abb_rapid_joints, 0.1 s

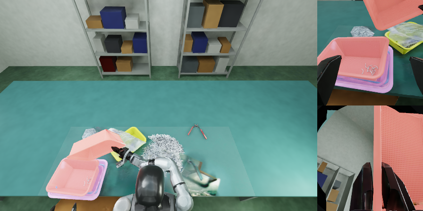R joints -110 2 93 21 -25 35 -6, 283 270 265, 40 91 8, -54 16 83, 9. L joints 76 22 97 4 -76 21 -81, -27 397 319, 95 16 -27, 15 -99 -6, 82. Camera -75 -26 1082, 66 3 -75, 4 -100 0
T_ROB_R: MoveAbsJ [-110.3,2.1,93.2,21.4,-25.5,35.5,-6.3], vmax, fine, tool0;
T_ROB_R: g_MoveTo 8.9;
T_ROB_L: MoveAbsJ [75.9,21.6,96.9,3.8,-76.3,20.7,-80.6], vmax, fine, tool0;
T_ROB_L: g_MoveTo 81.8;

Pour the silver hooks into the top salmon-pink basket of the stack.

T_ROB_R: MoveAbsJ [-104.1,-7.2,88.3,15.9,-15.6,32.1,-8.9], vmax, fine, tool0;
T_ROB_R: g_MoveTo 0.0;
